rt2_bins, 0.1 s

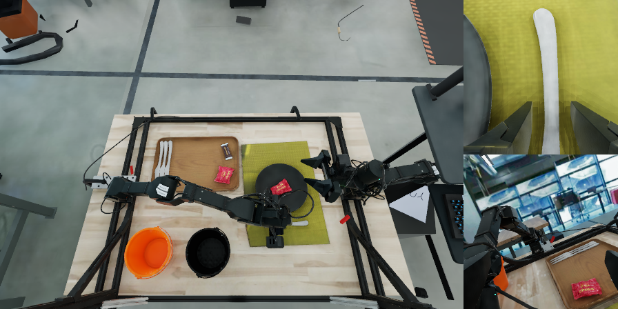R 15 -224 236, 16 98 15, 92 -10 -37, 80. L -117 -177 19, -2 -65 -76, -100 2 0, 26. Camera -254 5 919, 44 1 -90, -1 -100 -2

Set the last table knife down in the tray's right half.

0 128 128 128 128 128 128 0 128 128 127 128 128 128 173
